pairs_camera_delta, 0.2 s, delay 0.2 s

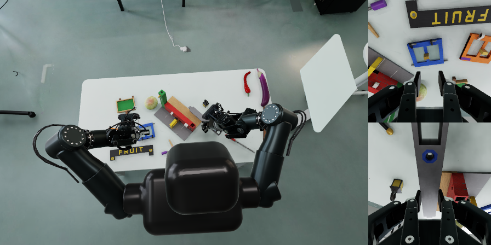R 119 -12 1177, -33 -11 94, -68 72 -16, 32. L -236 50 1103, -2 -1 100, -100 6 -2, 32. Camera 1214, -1 -31 -95

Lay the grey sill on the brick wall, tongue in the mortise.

R: position x=-50 y=-13 z=-7 rotation rx=-1.2 ry=-1.1 rz=-0.6 grip=-32 | L: position x=+0 y=+0 z=+0 grip=-1
